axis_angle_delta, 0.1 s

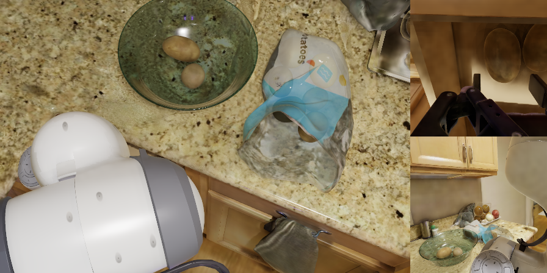R 455 201 -95, 19 -21 -96, 33 93 -14, 63. Camera 144 -32 1010, 38 5 -92, 12 -99 0

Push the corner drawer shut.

position: -5.0 -2.4 7.4; rotation: -0.18 0.42 0.89 7.4; gripper: 2.2
